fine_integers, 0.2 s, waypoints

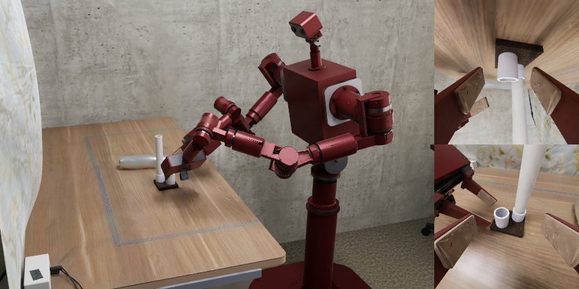R 628 -5 97, 85 25 -47, 29 -96 0, 74. L 676 57 62, 16 -70 -70, 98 22 0, 56. Base. Camera 1101 1741 809, -31 -89 -34, -94 33 0
62785,-460,9743,-25443,-3776,-15321,7391,67555,5665,6221,15267,19052,-6433,5561,0,0,0

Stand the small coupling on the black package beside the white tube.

62750,-473,9667,-25395,-3799,-15320,7399,67387,6996,8021,15282,18971,-6347,5604,0,0,-6
